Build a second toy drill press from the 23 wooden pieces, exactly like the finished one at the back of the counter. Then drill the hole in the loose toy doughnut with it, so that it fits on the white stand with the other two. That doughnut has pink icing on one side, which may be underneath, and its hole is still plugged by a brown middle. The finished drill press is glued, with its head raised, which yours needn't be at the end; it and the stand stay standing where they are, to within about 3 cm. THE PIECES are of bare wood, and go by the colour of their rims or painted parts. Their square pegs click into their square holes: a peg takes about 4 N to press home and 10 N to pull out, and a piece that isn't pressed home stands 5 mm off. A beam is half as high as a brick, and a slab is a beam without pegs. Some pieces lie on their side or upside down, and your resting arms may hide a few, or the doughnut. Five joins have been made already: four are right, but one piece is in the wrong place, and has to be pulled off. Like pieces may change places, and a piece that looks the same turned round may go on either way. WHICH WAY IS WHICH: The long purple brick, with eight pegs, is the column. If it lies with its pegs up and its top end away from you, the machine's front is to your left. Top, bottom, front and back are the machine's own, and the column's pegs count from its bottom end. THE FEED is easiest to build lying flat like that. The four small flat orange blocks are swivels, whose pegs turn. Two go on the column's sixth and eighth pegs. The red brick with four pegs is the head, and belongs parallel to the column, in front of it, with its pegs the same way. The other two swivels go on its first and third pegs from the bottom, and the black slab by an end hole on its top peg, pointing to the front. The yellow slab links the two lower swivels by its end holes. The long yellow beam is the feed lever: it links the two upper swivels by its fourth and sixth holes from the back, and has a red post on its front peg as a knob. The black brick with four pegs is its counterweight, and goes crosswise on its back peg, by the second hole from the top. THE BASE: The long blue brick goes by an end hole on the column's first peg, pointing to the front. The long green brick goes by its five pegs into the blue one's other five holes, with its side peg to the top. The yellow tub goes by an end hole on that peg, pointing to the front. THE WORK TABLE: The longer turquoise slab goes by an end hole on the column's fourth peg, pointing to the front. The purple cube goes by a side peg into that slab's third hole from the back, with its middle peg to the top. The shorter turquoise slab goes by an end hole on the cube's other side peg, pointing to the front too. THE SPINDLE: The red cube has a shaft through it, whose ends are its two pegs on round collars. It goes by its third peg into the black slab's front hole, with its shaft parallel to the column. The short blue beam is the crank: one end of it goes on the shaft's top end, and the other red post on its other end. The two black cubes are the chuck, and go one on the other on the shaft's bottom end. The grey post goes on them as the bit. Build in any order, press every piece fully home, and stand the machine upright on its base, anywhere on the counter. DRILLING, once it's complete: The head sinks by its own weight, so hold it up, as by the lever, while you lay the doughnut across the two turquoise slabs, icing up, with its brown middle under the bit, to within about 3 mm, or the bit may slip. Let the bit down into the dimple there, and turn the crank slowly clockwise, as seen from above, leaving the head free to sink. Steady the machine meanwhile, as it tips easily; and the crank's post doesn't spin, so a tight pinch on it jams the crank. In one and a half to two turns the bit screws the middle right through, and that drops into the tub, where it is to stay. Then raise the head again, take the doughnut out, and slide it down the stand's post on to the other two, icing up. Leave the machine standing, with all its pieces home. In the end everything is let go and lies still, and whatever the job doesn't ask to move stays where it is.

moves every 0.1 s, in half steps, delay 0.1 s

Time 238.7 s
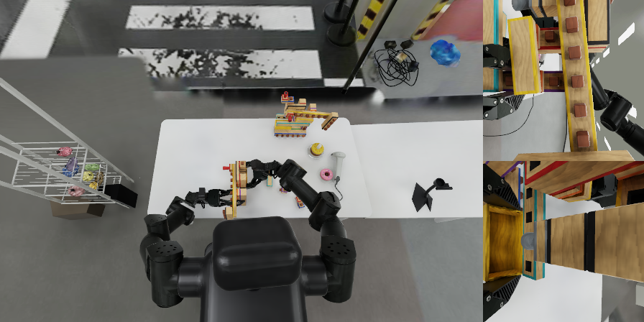C569 R489821346419558498497499600095e575737282 L500799315600500504504501400031e418744261

hold
R501508498
R504514498498500496490
R505512497
R500500500500500500490
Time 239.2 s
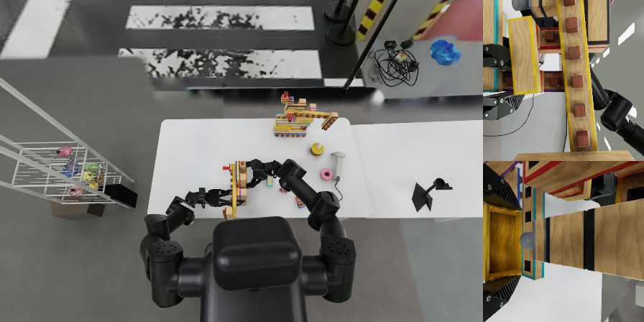C569 R488821346419558498497500600095e574737283 L500799315600500504504501400031e418744261

hold
hold
hold
hold
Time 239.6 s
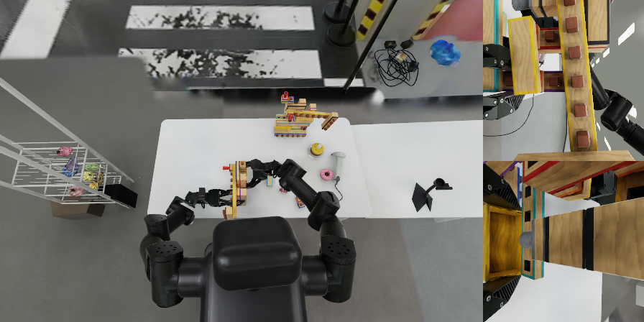C569 R488821346419558498497499600095e574737283 L500799315600500504504501400031e418744261

R502502501500500497490
R500500500
R501494498
R504490498
R503492500
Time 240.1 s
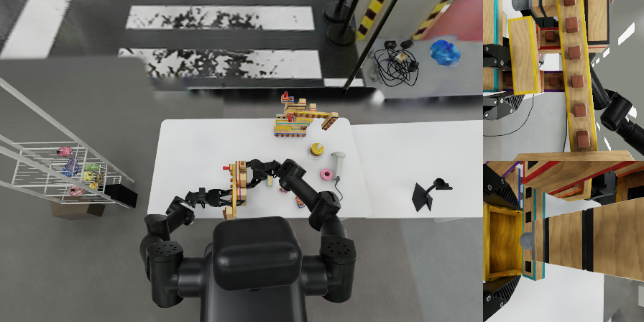C569 R489821346419559497497500600095e575737283 L500799315600500504504501400031e418744261

R500496500
hold
R497498503
R497498503
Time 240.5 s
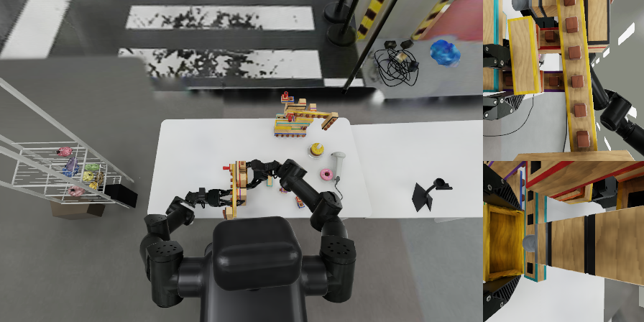C569 R489821345419559497497500600095e576737282 L500799315600500504504501400031e418744261

R497498503
R497498503
R497498503
R497498503
R497498503
R497498503
R499498502
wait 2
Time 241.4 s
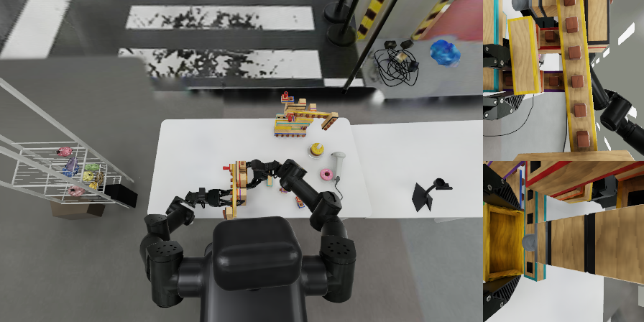C569 R489821345419559498497500600095e576737282 L500799315600500504504501400031e418744261

hold
hold
R499500502498500499490
hold
hold
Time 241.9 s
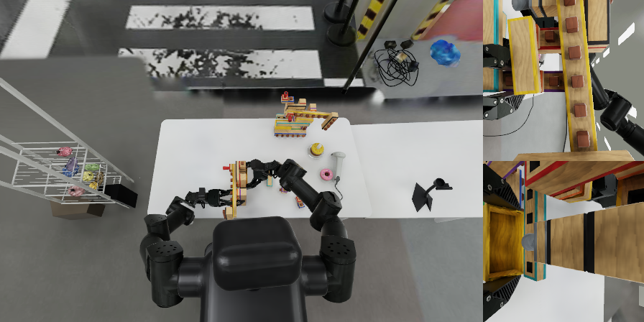C569 R489821345420559497497500600095e576737282 L500799315600500504504501400031e418744261

R500502500
hold
R500504500
R500504500
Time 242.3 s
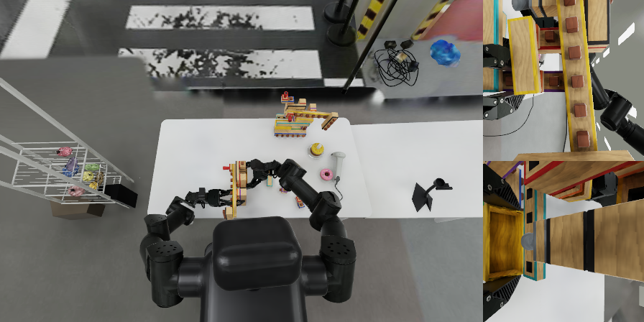C569 R489821345420559497497500600095e576737282 L500799315600500504504501400031e418744261

R500504500
R500504500
R500504500
R501504498
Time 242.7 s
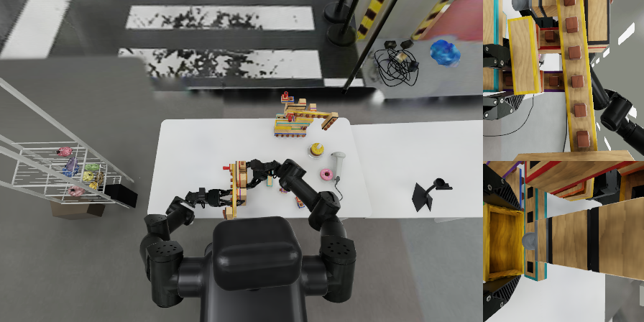C569 R489822345420559497497501600095e575737283 L500799315600500504504501400031e418744261

R504504498
R504502498
hold
R504502498
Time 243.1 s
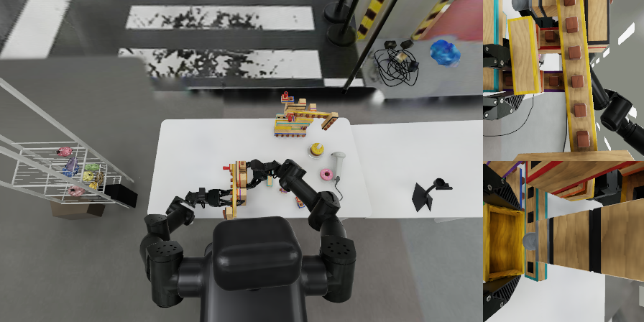C569 R489822345419559497497500600095e575737283 L500799315600500504504501400031e418744261

R504502498
R501504498
R499504502
hold
hold
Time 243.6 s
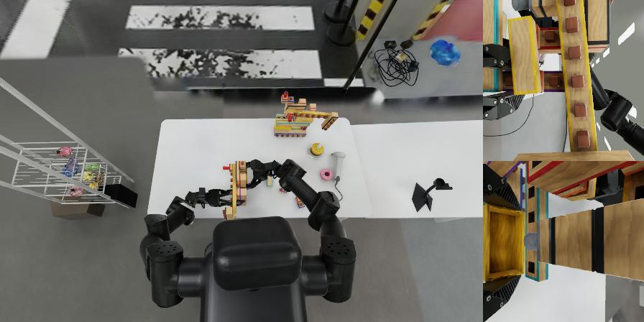C569 R489823345420559497497501600095e574737283 L500799315600500504504501400031e418744261

hold
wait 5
R500504500
R500508500
R502512501
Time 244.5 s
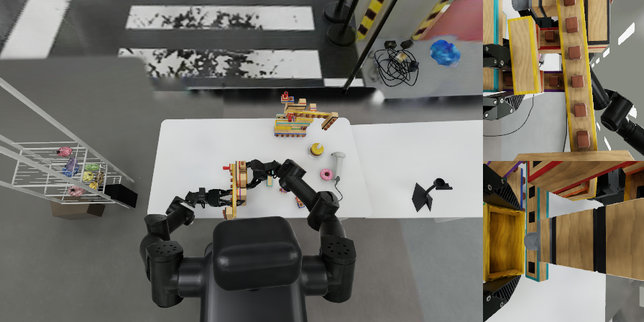C569 R489823345420559497497500600095e574737283 L500799315600500504504501400031e418744261

R503514500
R504512498
R506512499498502496490
R500500500500500500490
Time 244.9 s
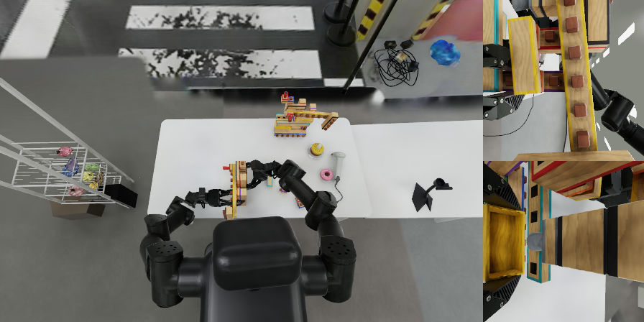C569 R489824345419559497496500600095e572737283 L500799315600500504504501400031e418744261

R500500500
hold
hold
hold
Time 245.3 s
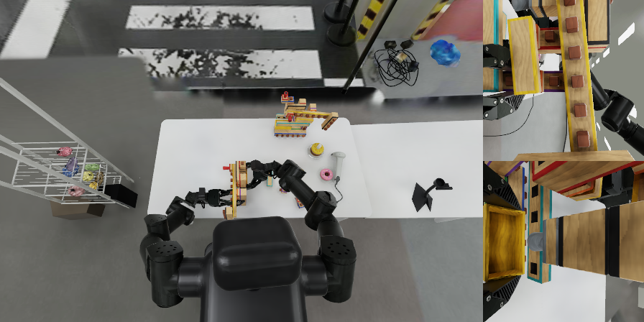C569 R489824345419559497496500600095e571737283 L500799315600500504504501400031e418744261

R502504501498502499490
R502508501
R500502503
R497498503e508500499
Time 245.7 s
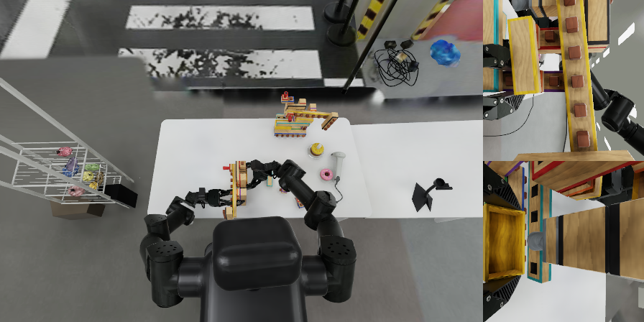C569 R489824345419559496496501600095e571737284 L500799315600500504504501400031e418744261

R497498503
R497498503
R497498503
hold
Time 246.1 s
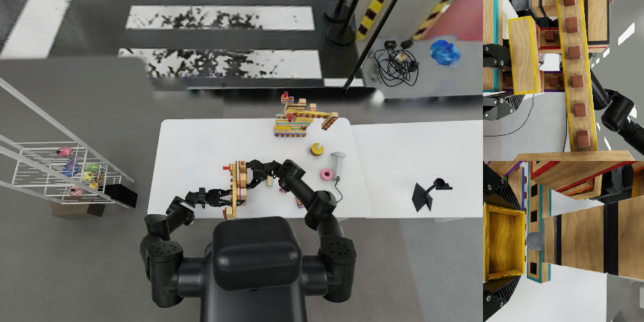C569 R489824345420559496496501600095e572737284 L500799315600500504504501400031e418744261

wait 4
R502502501501502496490
R506504499500502490490
R506504499501502493490
R504508498
R507512498
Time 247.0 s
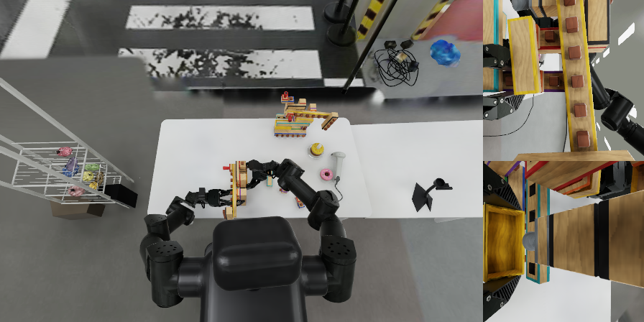C569 R489824345422563497497500600095e574737283 L500799315600500504504501400031e418744261

R508516496498502496490
R512518494497502495490
R513520493
R512520494
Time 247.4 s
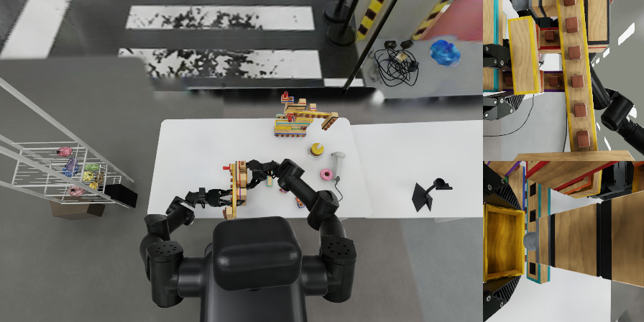C569 R489825345422562497497500600095e574737283 L500799315600500504504501400031e418744261

R512520494
R512518494
R512516494
R511516493
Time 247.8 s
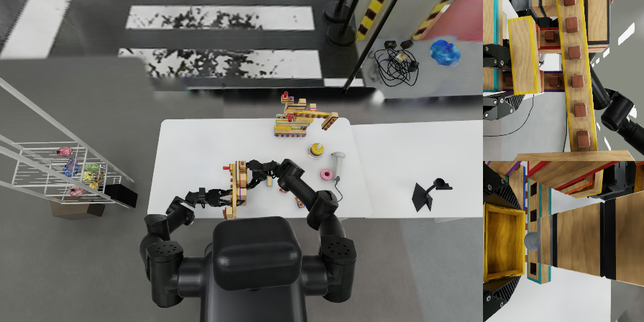C569 R489825345422562497497501600095e573737283 L500799315600500504504501400031e418744261

R511516493
R512516494
R512516494
R505510497
R502502501500500500490
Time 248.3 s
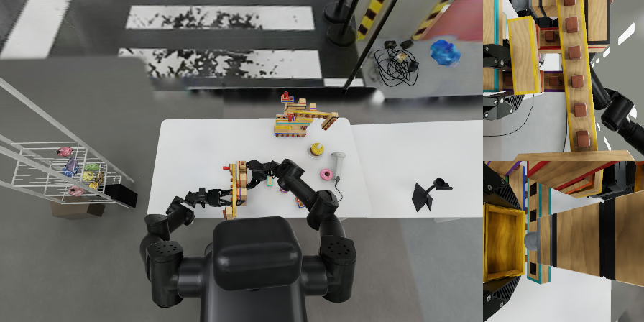C569 R489825345422562497497501600095e573737283 L500799315600500504504501400031e418744261

R499498502
R497496503
R497496503
hold
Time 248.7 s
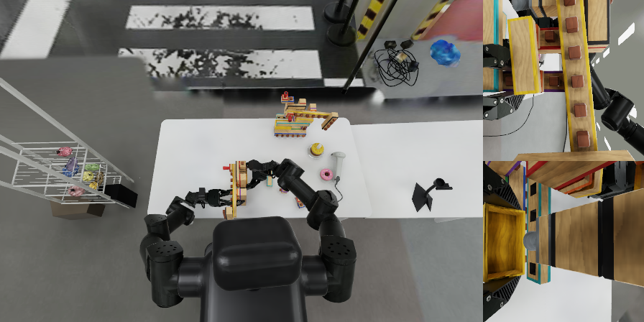C569 R489825345422563497496501600095e573737283 L500799315600500504504501400031e418744261

hold
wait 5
R502504501501502496490
R504508501502502488490
R503506500502500491514
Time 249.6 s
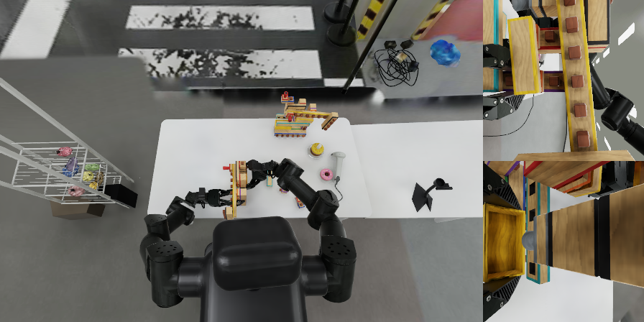C569 R489825345424565497497501600095e574737283 L500799315600500504504501400031e418744261

R501504498500500497512
R502504501500500500510
R500502500500500500506
hold
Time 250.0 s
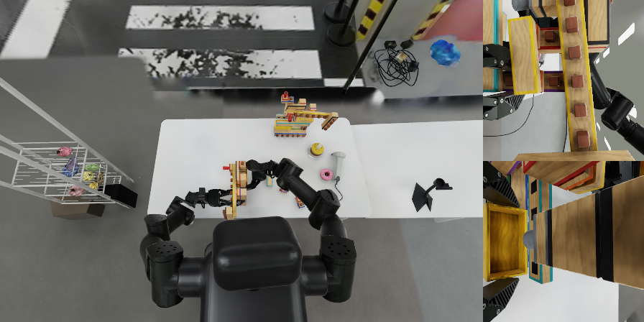C569 R490826346425567498498501600104e575736283 L500799315600500504504501400031e418744261

hold
hold
hold
R516486500
R531472500
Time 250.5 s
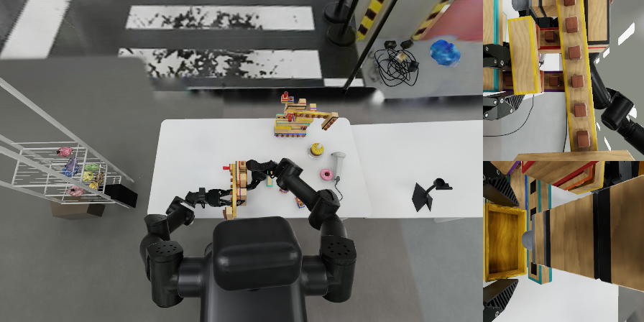C569 R490825346425566498498501600106e576736283 L500799315600500504504501400031e418744261

R543464501
R541462500
R552474493501500498500
R566486489501500496500
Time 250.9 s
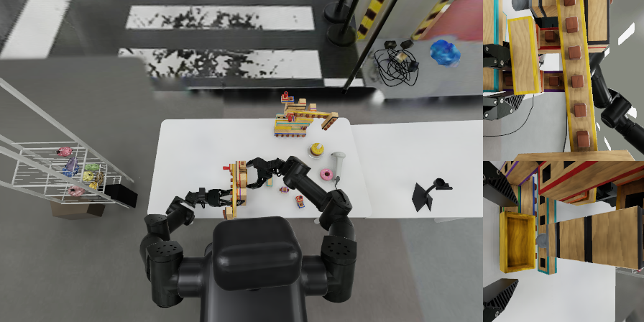C569 R498819346426567498498500600106e586734282 L500799315600500504504501400031e418744261

R553496489
R551498488499502494460
R561500482499502494460
R574502483498502493460
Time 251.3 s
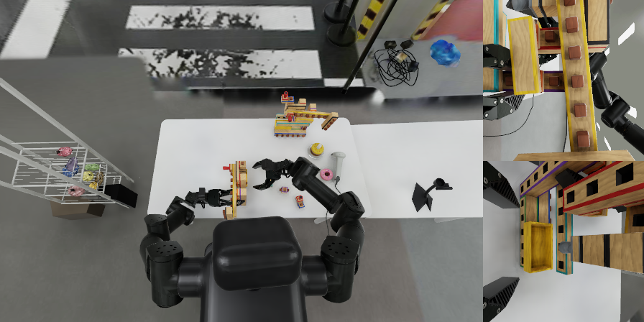C569 R510818344428569499498500600095e595732278 L500799315600500504504501400031e418744261

R544502490498502496461
R542500490501502496477
R557500484501502496488
R575504484498504493495
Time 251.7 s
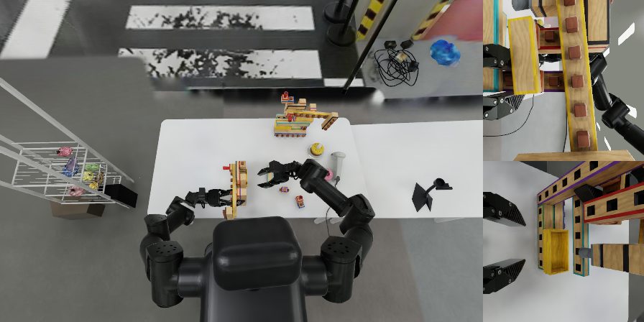C569 R521818341430572499499500600052e603729275 L500799315600500504504501400031e418744261

R544502490
R541500487500500497500
R558500483499502494500
R576504482499504492500
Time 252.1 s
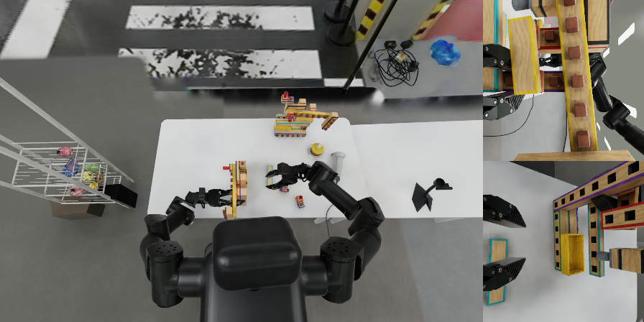C569 R532818339433574500501501600049e609727271 L500799315600500504504501400031e418744261

R543502488e518496478
R542502490500500497500e516498480
R555502486500502497500
R575506484501504493500
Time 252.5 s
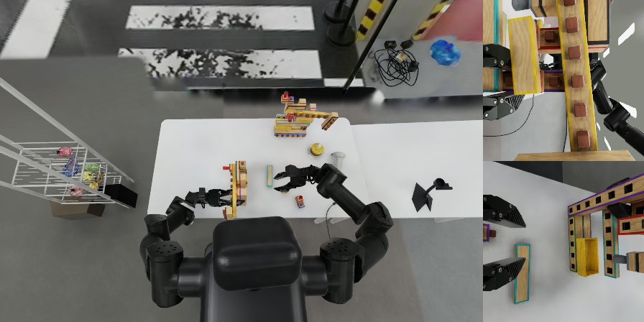C569 R543818336436576501502501600049e614724267 L500799315600500504504501400031e418744261

R547504487
R540504489498500496500
R546504488500500497500
R556508489499504494500
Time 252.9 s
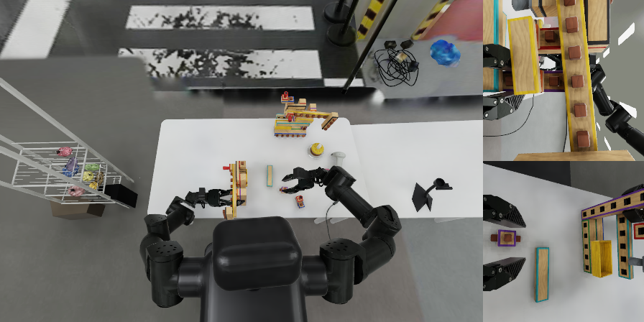C569 R553819334438579501503500600049e618721264 L500799315600500504504501400031e418744261

R543508488
R528512491500502497500
R521516494
R519518492500502497500
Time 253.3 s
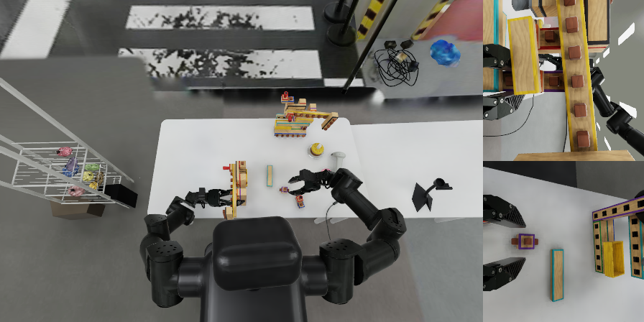C569 R561821332440580502504500600049e620720262 L500799315600500504504501400031e418744261

R515516494
R504516495
R497516497
R491514495
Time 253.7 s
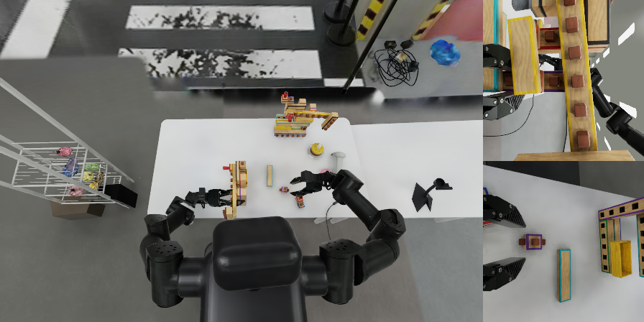C569 R563823332441581503505500600049e620720262 L500799315600500504504501400031e418744261

R493514497
R494512498
R497508497
hold
